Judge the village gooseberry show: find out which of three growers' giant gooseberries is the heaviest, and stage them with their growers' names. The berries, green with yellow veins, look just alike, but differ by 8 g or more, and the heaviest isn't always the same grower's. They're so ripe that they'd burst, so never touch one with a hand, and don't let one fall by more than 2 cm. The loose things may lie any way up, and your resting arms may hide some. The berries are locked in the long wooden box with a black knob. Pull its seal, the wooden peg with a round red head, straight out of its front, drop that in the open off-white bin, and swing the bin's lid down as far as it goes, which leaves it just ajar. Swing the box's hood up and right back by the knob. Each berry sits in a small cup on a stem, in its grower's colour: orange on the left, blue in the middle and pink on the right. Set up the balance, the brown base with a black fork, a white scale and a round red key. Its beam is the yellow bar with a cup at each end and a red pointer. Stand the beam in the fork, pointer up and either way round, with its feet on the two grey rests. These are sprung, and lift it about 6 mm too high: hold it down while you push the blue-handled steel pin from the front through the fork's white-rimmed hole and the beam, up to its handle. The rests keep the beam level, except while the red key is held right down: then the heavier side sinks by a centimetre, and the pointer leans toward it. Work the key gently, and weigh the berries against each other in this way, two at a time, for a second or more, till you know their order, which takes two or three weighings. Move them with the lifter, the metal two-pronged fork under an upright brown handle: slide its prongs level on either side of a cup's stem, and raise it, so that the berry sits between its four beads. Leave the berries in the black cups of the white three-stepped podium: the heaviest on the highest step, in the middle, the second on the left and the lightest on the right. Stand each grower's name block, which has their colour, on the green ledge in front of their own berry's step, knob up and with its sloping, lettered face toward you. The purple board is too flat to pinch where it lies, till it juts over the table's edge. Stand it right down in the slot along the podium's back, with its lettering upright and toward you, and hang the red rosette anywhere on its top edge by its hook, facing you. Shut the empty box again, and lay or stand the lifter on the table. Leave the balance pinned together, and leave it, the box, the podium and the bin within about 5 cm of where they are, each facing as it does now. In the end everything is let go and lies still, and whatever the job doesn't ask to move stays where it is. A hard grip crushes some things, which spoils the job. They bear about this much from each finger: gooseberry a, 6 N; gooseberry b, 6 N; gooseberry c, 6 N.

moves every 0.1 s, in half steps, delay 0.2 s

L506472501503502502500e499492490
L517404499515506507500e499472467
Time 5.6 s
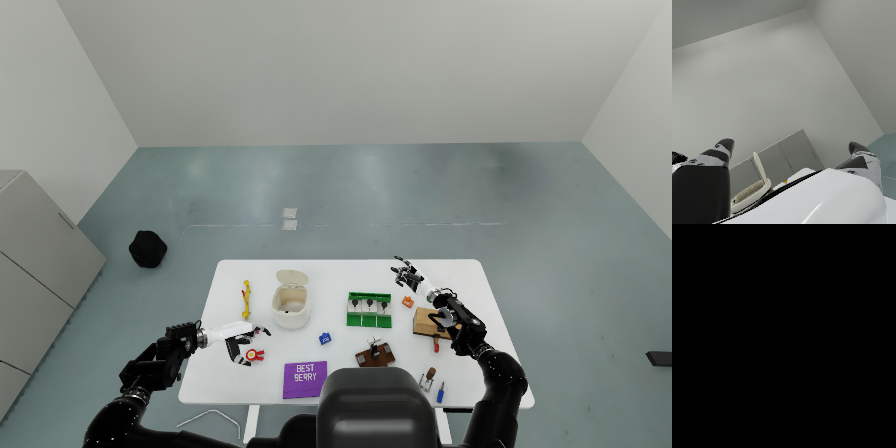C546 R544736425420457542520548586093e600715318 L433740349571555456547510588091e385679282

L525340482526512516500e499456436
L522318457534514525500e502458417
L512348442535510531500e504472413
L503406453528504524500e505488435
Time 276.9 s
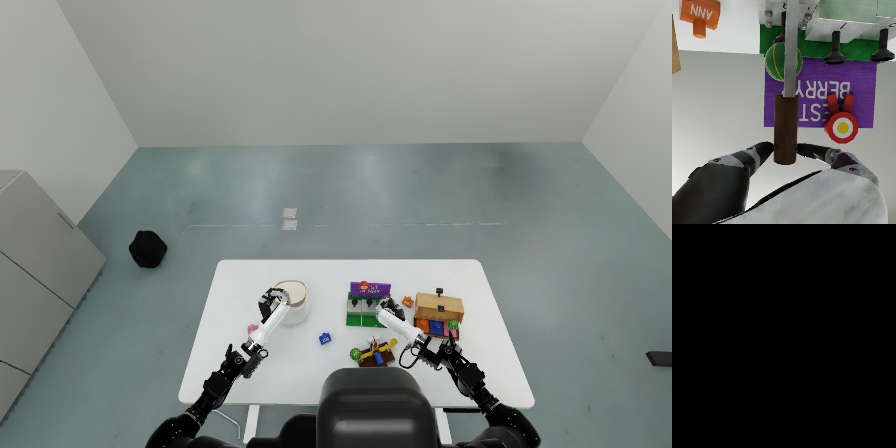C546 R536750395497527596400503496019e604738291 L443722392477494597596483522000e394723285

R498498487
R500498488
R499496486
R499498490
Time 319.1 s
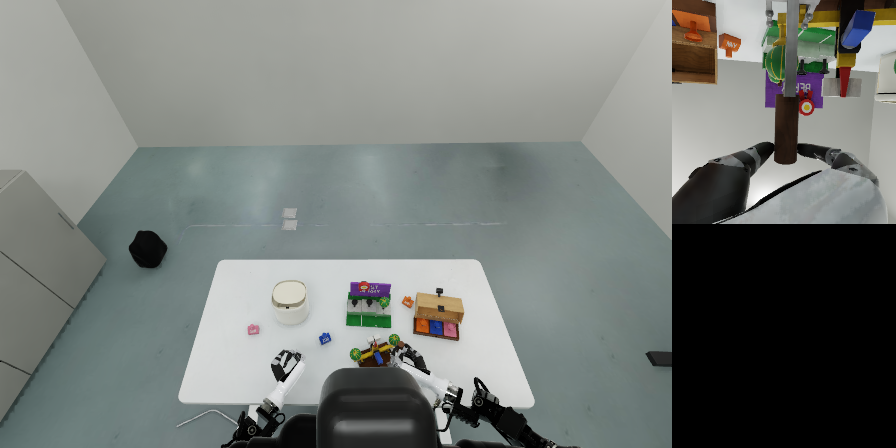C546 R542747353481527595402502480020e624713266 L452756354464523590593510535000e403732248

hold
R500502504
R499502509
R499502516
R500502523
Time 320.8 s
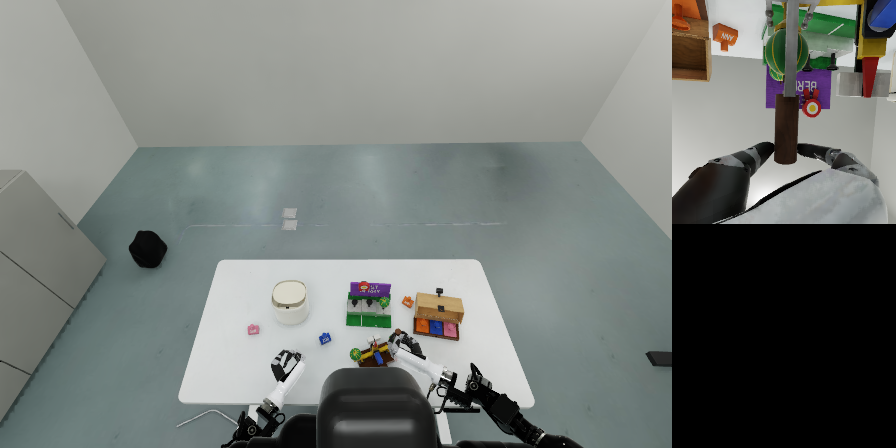C546 R541747364482526595402503481020e622720272 L452756354464523590593510535000e403732248

hold
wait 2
R500498500
R500496500
R498490499
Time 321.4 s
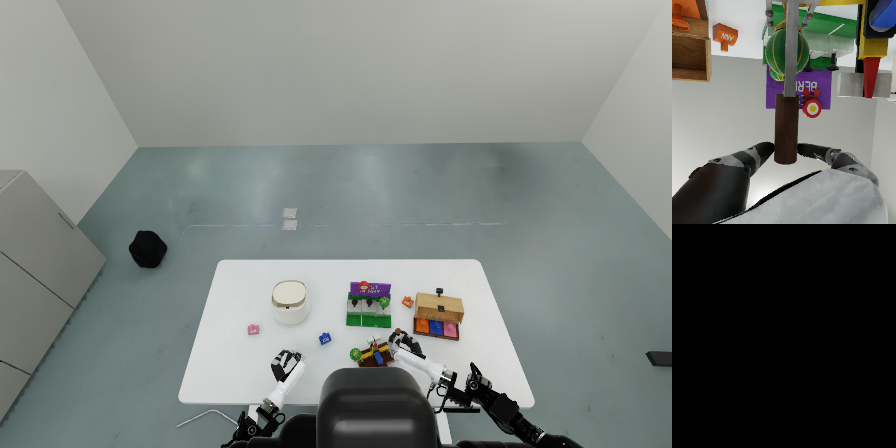C546 R541747364482527595402503481020e622720272 L452756354464523590593510535000e403732248

R498484499
R498480499
R498480499
R498484499
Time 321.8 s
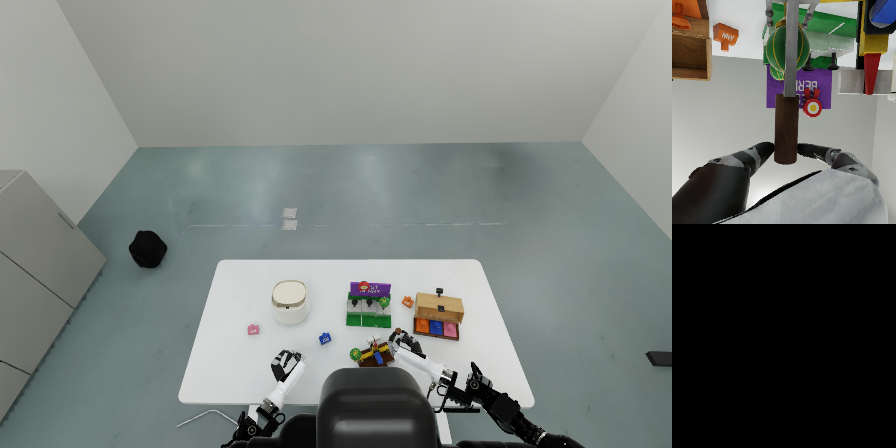C546 R541745364482527595402503481020e622719272 L452756354464523590593510535000e403732248

R498488499
R498492499
R498494499
R500494500
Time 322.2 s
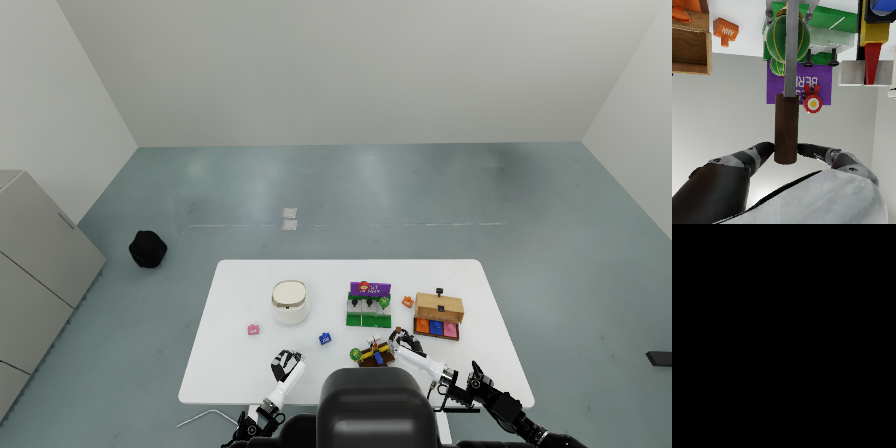C546 R541744364482527595402503481020e623718272 L452756354464523590593510535000e403732248

R500494500
R498496499
hold
hold
hold
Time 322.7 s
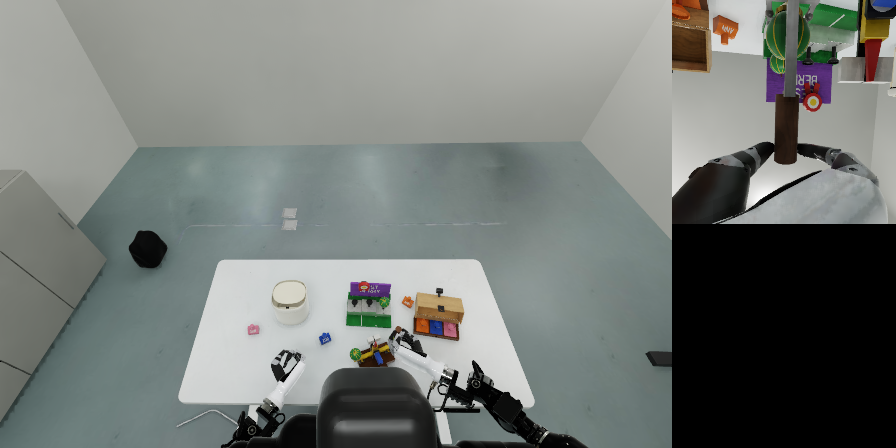C546 R541743364482527595402503481020e623718272 L452756354464523590593510535000e403732248

hold
R500498500
R500496500
R500488500
R499482502
R499476502
R500472500
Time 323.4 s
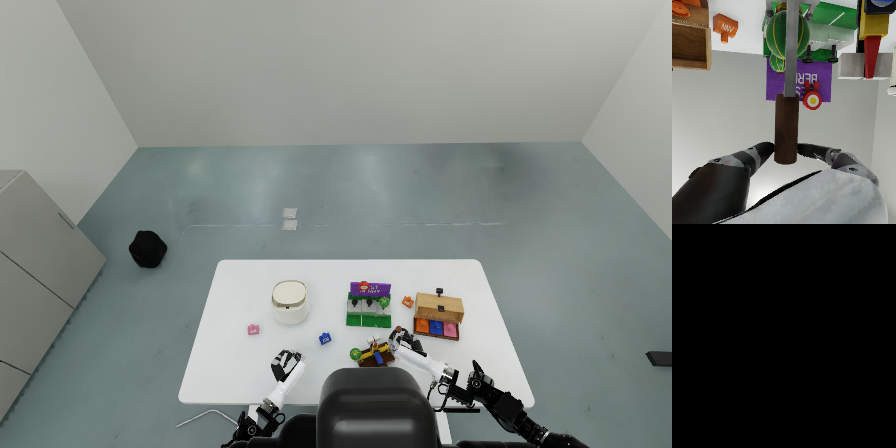C546 R541741364482527595402503481020e623716272 L452756354464523590593510535000e403732248

R500478500
R502484501
R502492501
Re499506494
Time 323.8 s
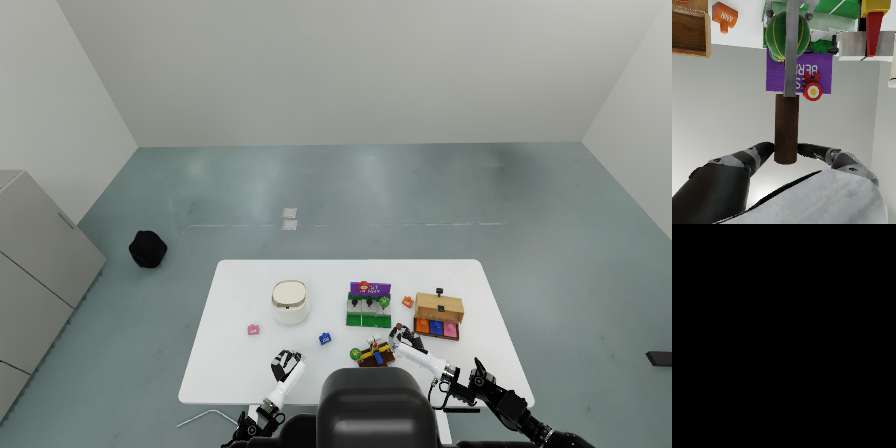C546 R541737364482527595402503481020e624715272 L452756354464523590593510535000e403732248

hold
hold
hold
hold
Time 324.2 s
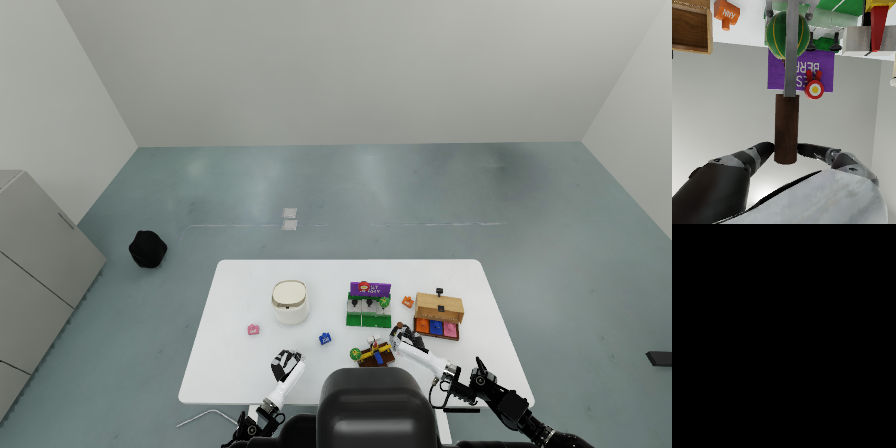C546 R541737364483527595402503481020e624715272 L452756354464523590593510535000e403732248

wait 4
R495498509
R492496516498502499490
R489494538
R483490555500504500490
R476486565502506501490
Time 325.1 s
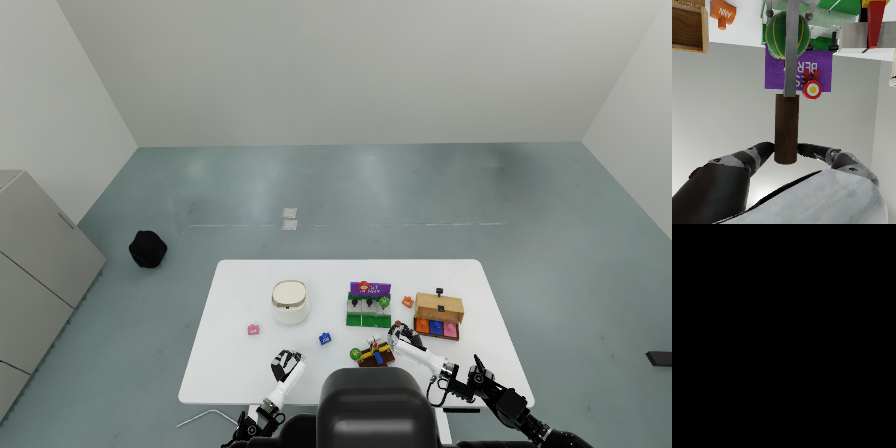C546 R539736367483528594402504481020e622718276 L452756354464523590593510535000e403732248

R474486569502506501490
R481490554e469542539
R481490554501506503490e463542538
R477492564501506503490
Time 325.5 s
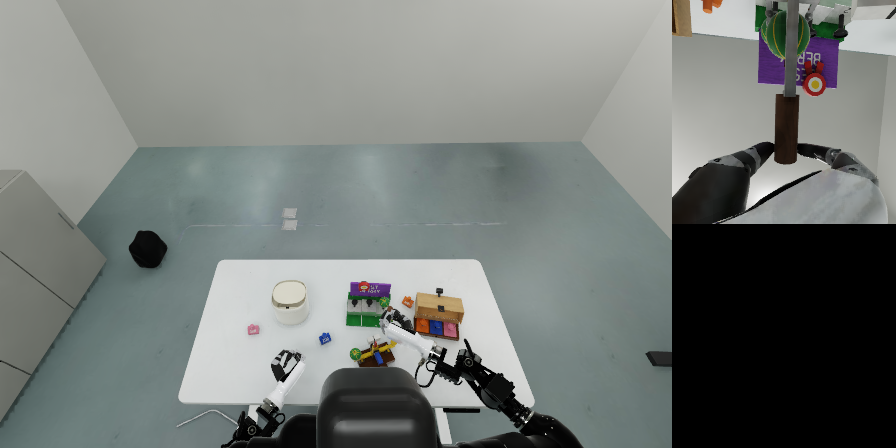C546 R535734378485527595401504484020e618724284 L452756354464523590593510535000e403732248

R479492553501504503490
R477498549500506500490
R478504552500508500490
R477502549500506500490e451532533
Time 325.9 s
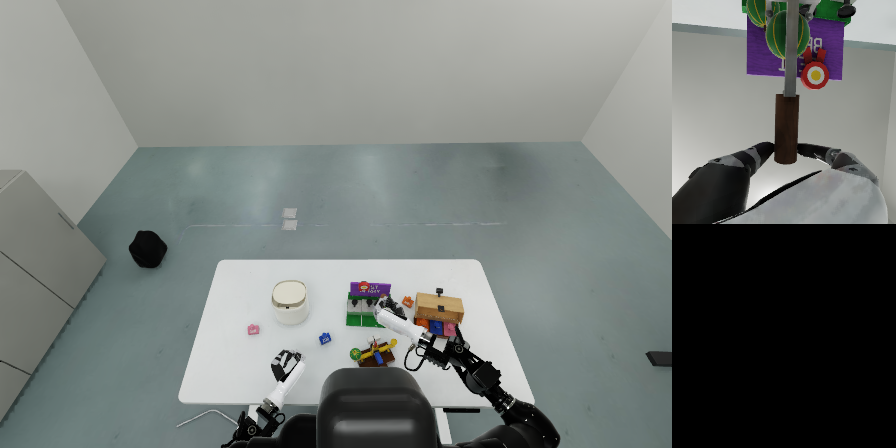C546 R530733390489527596401503487020e610731293 L452756354464523590593510535000e403732248

R487502529e465528516
R488502523498504503490
R490508524499506502490
R490508524500506500490
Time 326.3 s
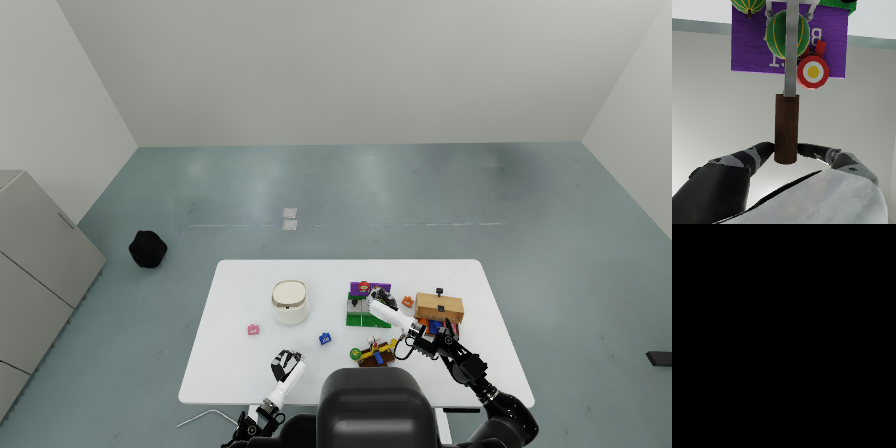C546 R526733396491527596401503490020e603735299 L452756354464523590593510535000e403732248

R490508520
R494506517500504500490e475516506
R496506514e477516503
R495508511
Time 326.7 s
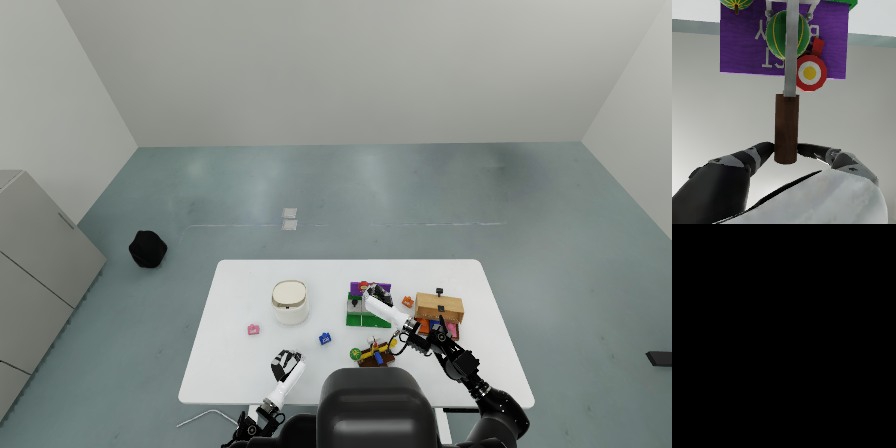C546 R524734400494526596400504493020e599737301 L452756354464523590593510535000e403732248

R497510512497504501490
R494508513
R496508510
R501506506
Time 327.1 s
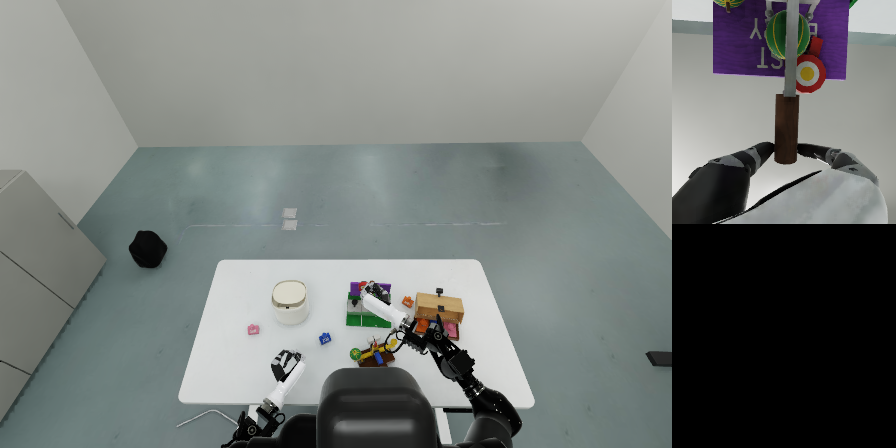C546 R522735402495527596400503494020e596739302 L452756354464523590593510535000e403732248

R502504504e492506498
R502504504e492506498
R505506503
R505506503
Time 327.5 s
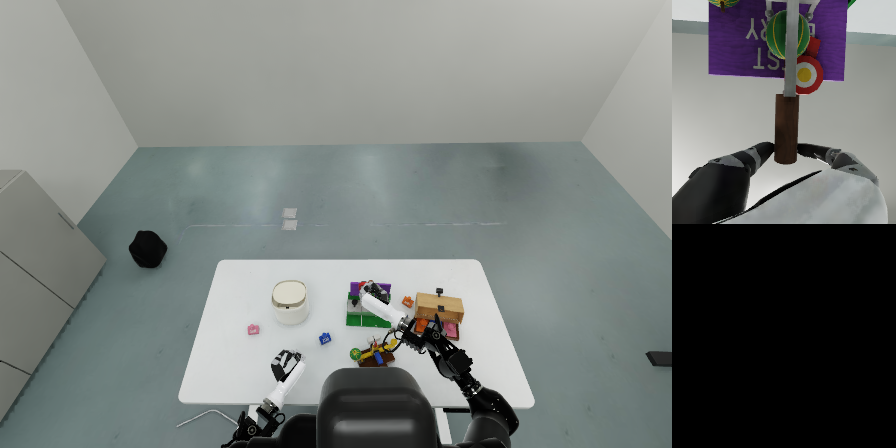C546 R522735402495527596400502494020e595739302 L452756354464523590593510535000e403732248

R503504502
hold
hold
hold
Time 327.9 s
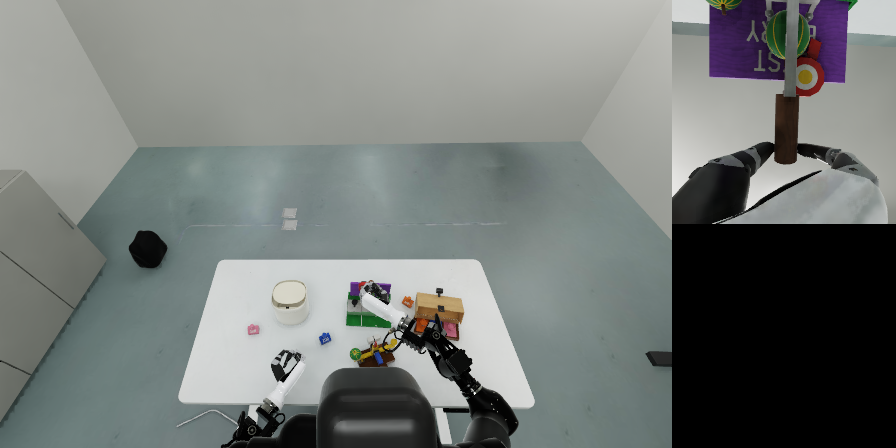C546 R522736403496527596400503495020e595739302 L452756354464523590593510535000e403732248

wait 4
R500502500
R500506500
R500512500
R498518499
R497522498
R497522498
R498514499
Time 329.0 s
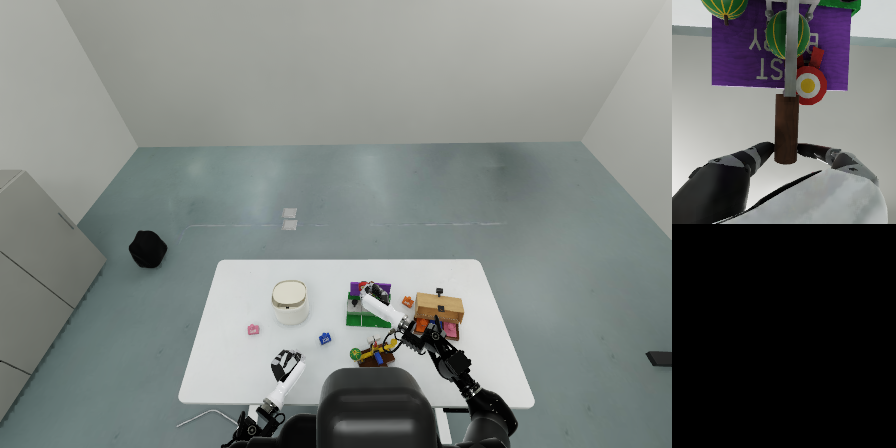C546 R523739403496527596400503495020e594740301 L452756354464523590593510535000e403732248

R498512499
R498512499
R498512499
R498510499
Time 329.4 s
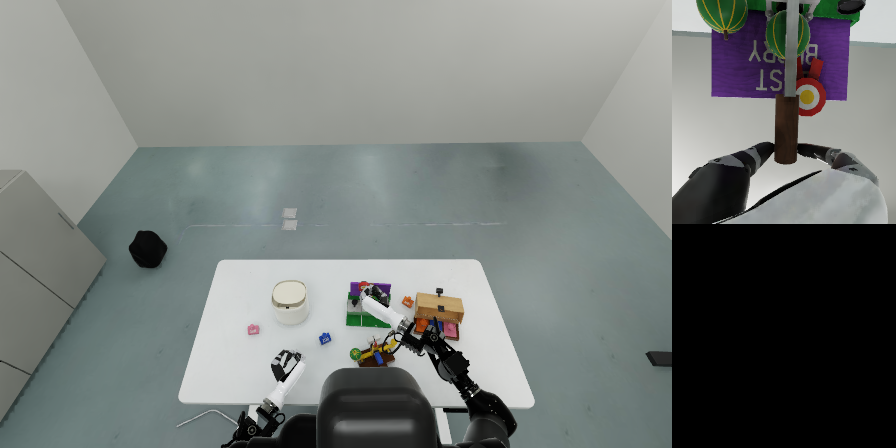C546 R523742403496527596400503495020e594741301 L452756354464523590593510535000e403732248

R498514499
R498514499
R497510498
R497504498
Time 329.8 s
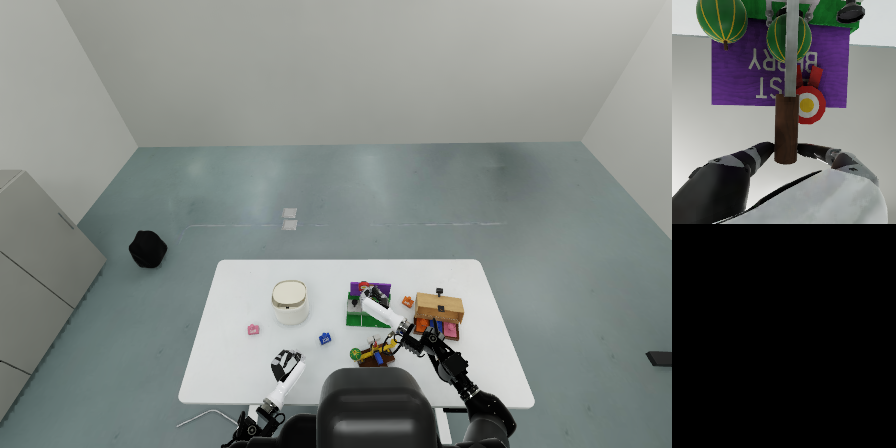C546 R523744403496527596400503495020e594741300 L452756354464523590593510535000e403732248

hold
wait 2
R500506500
R500508500
R500510500
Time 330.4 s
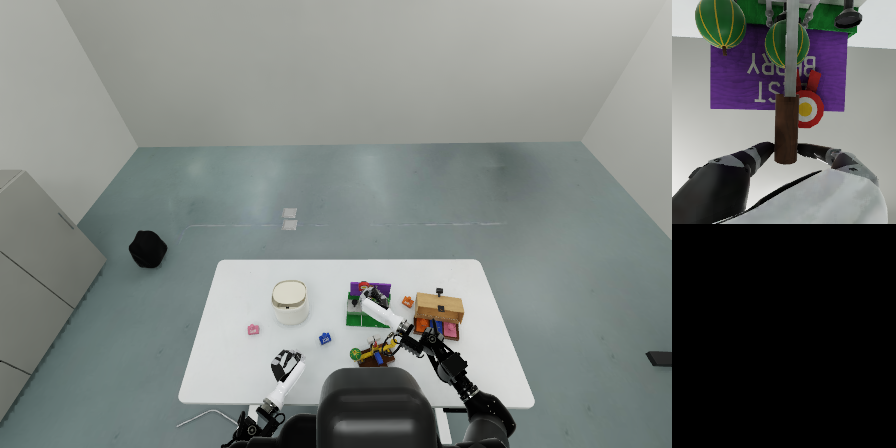C546 R522744403496527596400502495020e593741300 L452756354464523590593510535000e403732248

R498510499
R500506493
R498502487
R497498475
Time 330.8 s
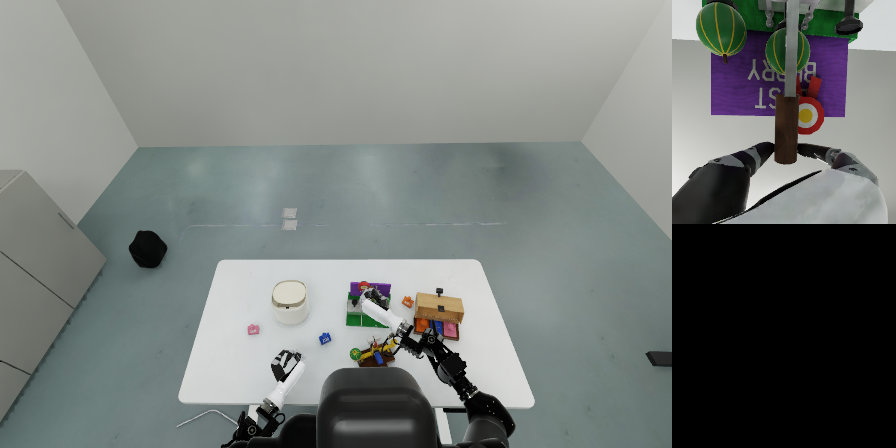C546 R522746403496528596400503495020e594742299 L452756354464523590593510535000e403732248

R497498470
R497498477
R500496481
R500496481
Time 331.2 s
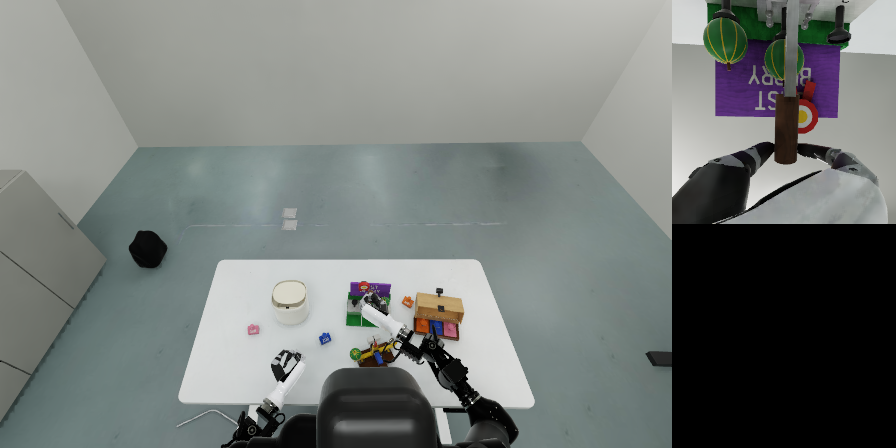C546 R522746398496528596400502495020e595743296 L452756354464523590593510535000e403732248

R499498483
R498498485
R498498487
R499498486
